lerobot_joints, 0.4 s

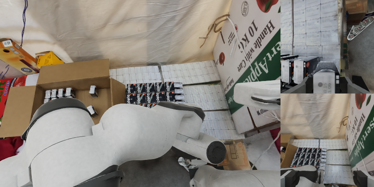R joints 2 -77 5 -149 2 105 50, 237 -271 560, 55 0 -83, 0 -100 0, 78. L joints -44 30 -27 -122 54 144 24, 201 -225 87, 30 -1 -96, -95 5 -30, 32. Camera 111 12 859, 40 -3 -91, -9 -100 0
{"right_j1.pos": 2.2, "right_j2.pos": -77.2, "right_j3.pos": 4.7, "right_j4.pos": -148.9, "right_j5.pos": 2.3, "right_j6.pos": 105.4, "right_j7.pos": 49.6, "right_grip.pos": 100, "left_j1.pos": -43.8, "left_j2.pos": 29.8, "left_j3.pos": -26.9, "left_j4.pos": -122.3, "left_j5.pos": 54.4, "left_j6.pos": 143.9, "left_j7.pos": 24.2, "left_grip.pos": 41}

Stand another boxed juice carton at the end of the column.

{"right_j1.pos": 2.2, "right_j2.pos": -77.2, "right_j3.pos": 4.7, "right_j4.pos": -148.9, "right_j5.pos": 2.3, "right_j6.pos": 105.4, "right_j7.pos": 49.6, "right_grip.pos": 100, "left_j1.pos": -44.8, "left_j2.pos": 32.3, "left_j3.pos": -26.0, "left_j4.pos": -120.3, "left_j5.pos": 55.6, "left_j6.pos": 144.3, "left_j7.pos": 23.5, "left_grip.pos": 37}
